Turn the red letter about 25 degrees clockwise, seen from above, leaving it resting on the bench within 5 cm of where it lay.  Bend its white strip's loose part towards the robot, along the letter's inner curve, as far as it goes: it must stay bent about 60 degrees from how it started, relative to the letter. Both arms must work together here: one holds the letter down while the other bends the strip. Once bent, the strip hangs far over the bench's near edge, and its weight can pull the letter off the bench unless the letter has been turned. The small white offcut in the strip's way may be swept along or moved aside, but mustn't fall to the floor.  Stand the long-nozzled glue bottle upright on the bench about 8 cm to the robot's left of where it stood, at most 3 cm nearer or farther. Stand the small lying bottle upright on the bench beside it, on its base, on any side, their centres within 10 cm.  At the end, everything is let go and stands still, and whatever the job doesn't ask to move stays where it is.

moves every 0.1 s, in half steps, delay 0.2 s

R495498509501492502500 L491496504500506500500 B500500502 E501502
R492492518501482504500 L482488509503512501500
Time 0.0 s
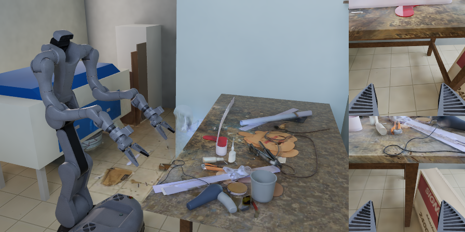C520 R459712645571564472464499407119e325655709 L497719748566569469459498409119e367655818 E500530

R486490529500472506491 L472484516503518501491
R481486533499468509491 L465480520503522501491
R477486533497466510490 L463480526504524500490
R478484532497466510494 L462480524506524500494
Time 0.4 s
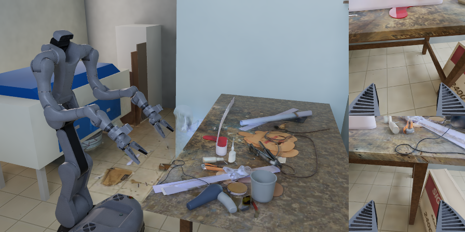C520 R458710650573567484478500402111e322656703 L492716749562569463450498413112e367654825 E500530

R480482530497466508491 L462480524506524500491
R481480529497466508494 L460480525504526500494
R481480529495466509491 L461478526504526500491
R481478527495466509494 L465476527506524500493
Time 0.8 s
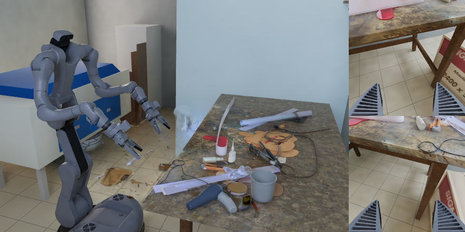C520 R452707660570572503506498400096e317654687 L483710753554570453434501425098e367650840 E500530

R481478527494466507491 L464472523506524500491
R484474526494466507494 L464472523504524500494
R484472530494464507492 L465472525504524499491
R484470526493466505495 L464468523504524499494
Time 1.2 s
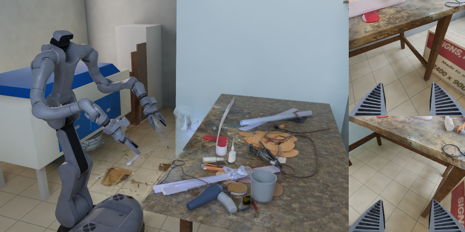C520 R448703668563576518531497405083e316648674 L475705757545572447422502437085e368643852 E500530

R484470526493466505491 L463468521504524499491
R483470528493466505494 L463466521506526498494
R487466527493466503491 L463466519506526498491
R485466527493466503494 L462464519504524499494
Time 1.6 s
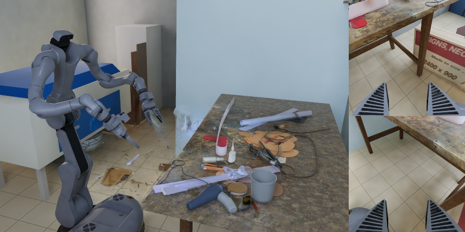C520 R443698675553579530554496416070e317642663 L467699761536573441412504452073e369635862 E500530

R486464525491466504491 L462464519503524497491
R486462525491466504494 L461464520503526497494
R489460526492466501491 L458464519504526499491
R489460526492466501494e524450462 L460464518504526499494
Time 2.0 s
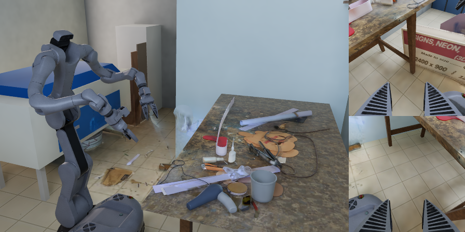C520 R438693683541583538573495432057e321634656 L460691765527573437406507468061e369626870 E500530

R487462527490466502492e526446462 L459464516504526499491
R490454519489466500495 L460464518504524499494
R493460520493470499493 L466468518503522497493
R493468520493474499500 L468474513503520497495e500452522
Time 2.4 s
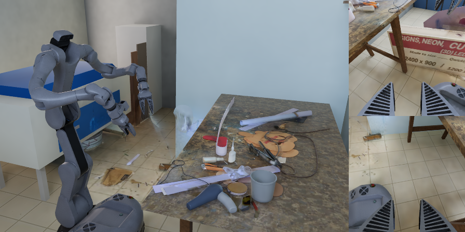C520 R434686690529586543588494453045e325627650 L452683769516574435402508485048e368618875 E500530

R496484510496486500500e510470483 L481488506502512499500e504464516
R503492503e502478484 L494502507
R507490491
R504494499
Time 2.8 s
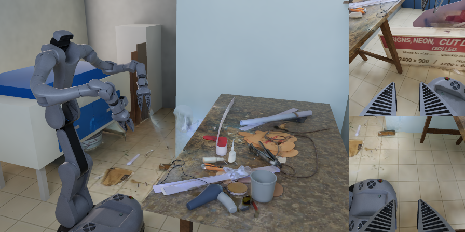C520 R432683693524587543593493463040e329622648 L448679771512575435401510494044e368612878 E500530

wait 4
B505501500
B509502500
B514503500
B518505500
B520506501
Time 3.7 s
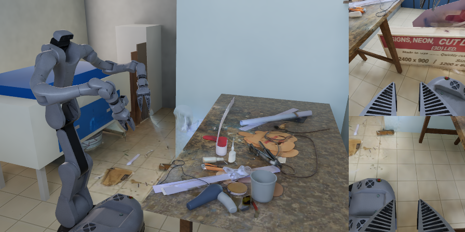C520 R434682692525587543593492463040e330621647 L448679771511575435401510494044e370612878 E500530

B521506500
B521506500
B521506500
B521507500
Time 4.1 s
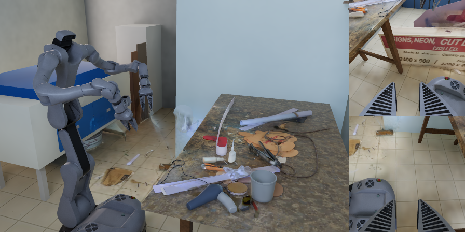C520 R438682691525587543593492463040e334621647 L453679770511575435401510494044e374612877 E500530

B521507500
B521507500
B521507500
B521506500
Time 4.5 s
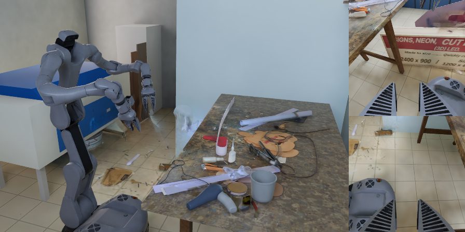C520 R443682691525587543593492463040e339621646 L458679769511575435401510494044e379612876 E500530

B521506500
B521506500
B521506500
B521507500
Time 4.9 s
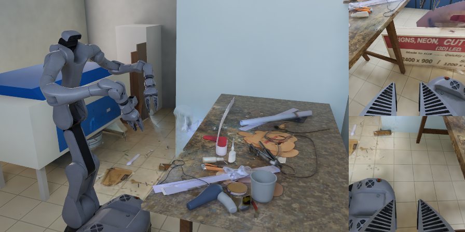C520 R448682690525587543593492463040e344621645 L462679769511575435401510494044e383612876 E500530

B521507500
B521507500
B521506500
B521506500
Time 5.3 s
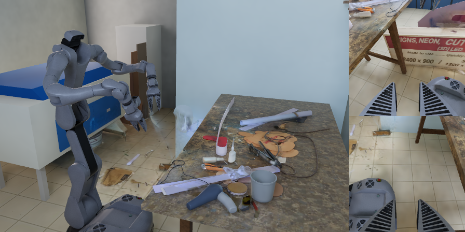C520 R453682690525587543593492463040e349621645 L467679768511575435401510494044e388612875 E500530

B521506500
B521506500
B521507500
B521507500
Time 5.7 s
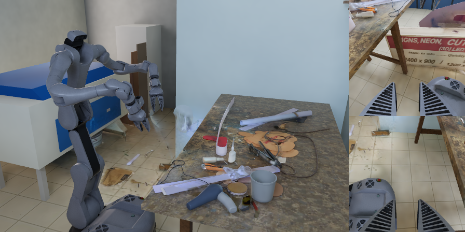C520 R458682689525587543593492463040e354621644 L472679767511575435401510494044e393612874 E500530

B521507500
B521507500
B521506500
B521506500
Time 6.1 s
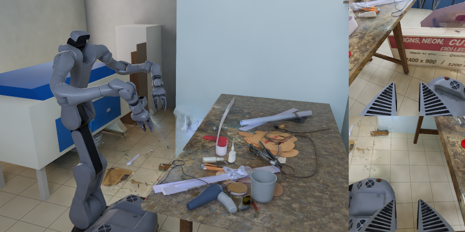C520 R463682688525587543593492463040e358621644 L477679767511575435401510494044e398612874 E500530

B521506500
B521506500
B521507500
B521507500
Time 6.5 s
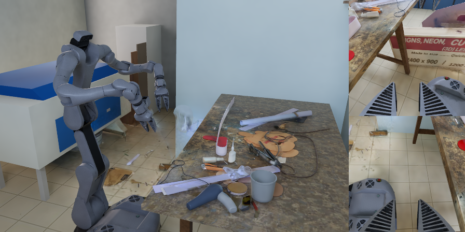C520 R467682688525587543593492463040e363621643 L482679766511575435401510494044e403612873 E500530

B521507500
B521507500
B521506500
B521506500
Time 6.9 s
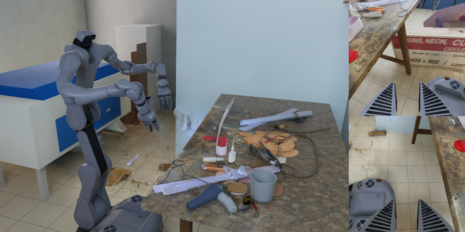C520 R472682687525587543593492463040e368621642 L487679766511575435401510494044e408612873 E500530

B521506500
B521506500
B521507500
B521507500
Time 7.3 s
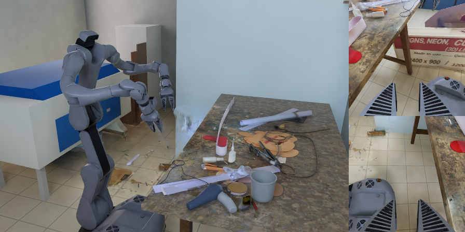C520 R477682686525587543593492463040e373621642 L492679765511575435401510494044e413612872 E500530

B522507500
B522506500
B522506500
B521506500
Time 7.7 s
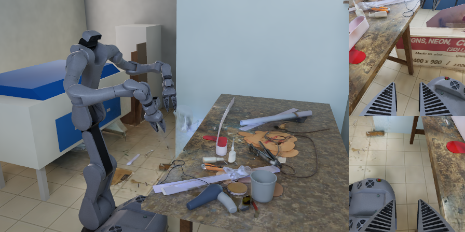C520 R482682686525587543593492463040e378621641 L496679765511575435401510494044e417612871 E500530

B521506500
B521507500
B521507500
B521507500
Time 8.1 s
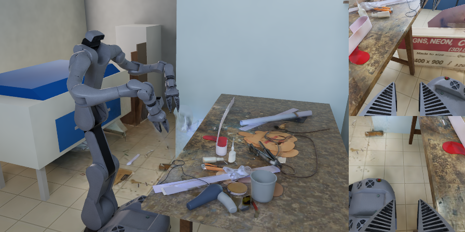C520 R487682685525587543593492463040e383621641 L501679764511575435401510494044e422612871 E500530

B521507500
B521506500
B521506500
B521506500
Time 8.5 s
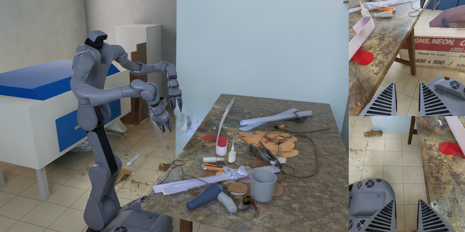C520 R492682685525587543593492463040e388621640 L506679763511575435401510494044e427612870 E500530

B521506500
B521507500
B521507500
B521507500
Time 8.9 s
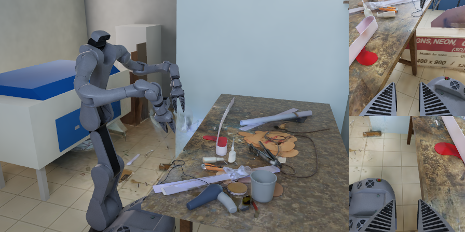C520 R496682684525587543593492463040e392621639 L510679763511575435401510494044e431612870 E500530

B521507500
B521506500
B521506500
B521506500
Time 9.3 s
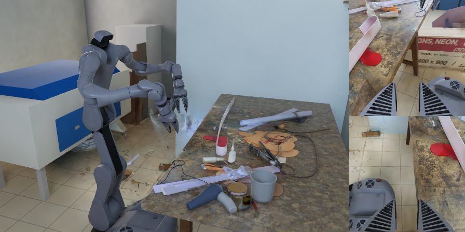C520 R502682684525587543593492463040e397621639 L516679762511575435401510494044e437612869 E500530

B521506500
B521507500
B521507500
B521507500
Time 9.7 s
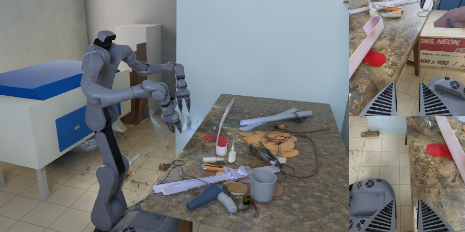C520 R506682683525587543593492463040e402621638 L521679761511575435401510494044e442612868 E500530

B521506500
B521506500
B521506500
B521506500
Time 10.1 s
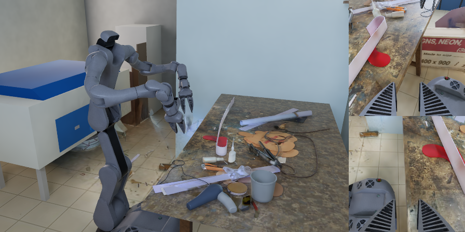C520 R511682682525587543593492463040e406621638 L525679761511575435401510494044e446612868 E500530

B521507500
B521507500
B521507500
B521507500
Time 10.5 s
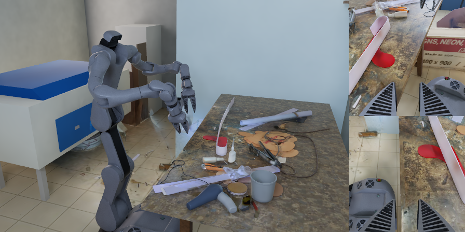C520 R516682682525587543593492463040e412621637 L530679760511575435401510494044e451612867 E500530

B521506500
B521506500
B521506500
B521506500
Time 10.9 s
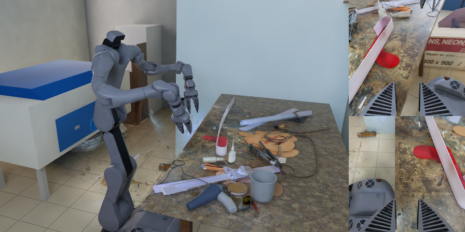C520 R520682681525587543593492463040e416621636 L535679760511575435401510494044e456612867 E500530

B521507500
B521507500
B521507500
B521506500
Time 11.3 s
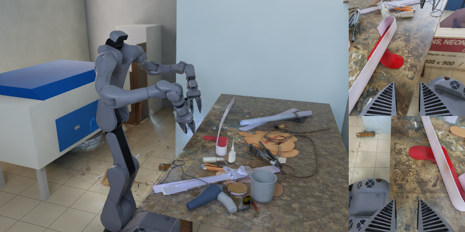C520 R526682681525587543593492463040e422621636 L540679759511575435401510494044e461612866 E500530

B521506500
B521506500
B521506500
B521507500
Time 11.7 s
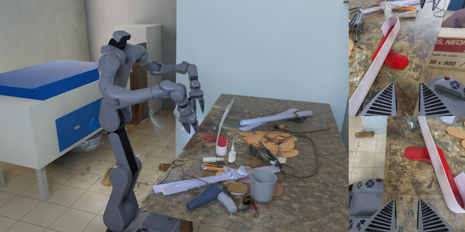C520 R531682680525587543593492463040e426621635 L545679758511575435401510494044e466612865 E500530

B521507500
B522507501
B522507500
B522506500
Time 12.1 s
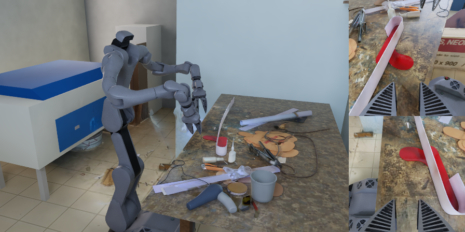C520 R535682679525587543593492463040e431621635 L550679758511575435401510494044e471612865 E500530

B521506500
B521506500
B521506500
B521507500
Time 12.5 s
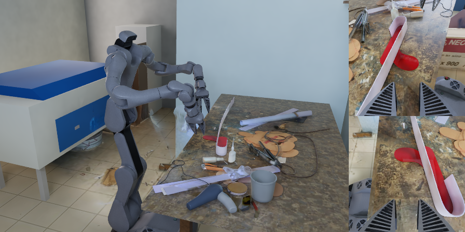C520 R540682679525587543593492464040e436621634 L555679757511575435401510494044e476612864 E500530

B521507500
B521507500
B521507500
B521506500
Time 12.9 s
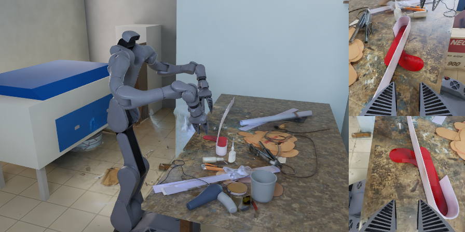C520 R545682678525587543593492464040e441621633 L560679757511575435401510494044e481612864 E500530

B521506500
B521506500
B521506500
B521507500
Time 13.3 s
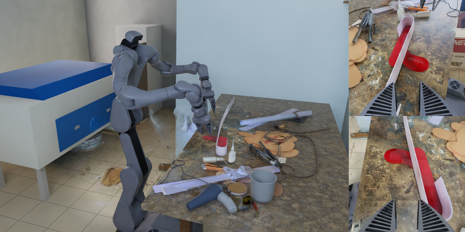C520 R550682677525587543593492464040e446621633 L565679756511575435401510494044e486612863 E500530

B521507500
B521507500
B521506500
B521506500
